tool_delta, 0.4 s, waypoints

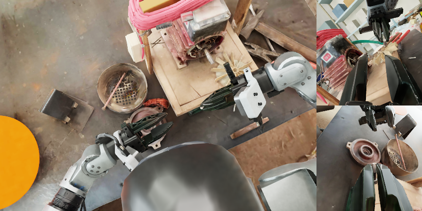R 101 536 102, -85 42 -32, -49 -40 78, 4. L 16 536 69, 87 -17 46, 46 62 -63, 21. Camera 670, 0 98 19, 100 0 0

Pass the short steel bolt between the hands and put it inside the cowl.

R518505516499510490496 L502502498501501497499
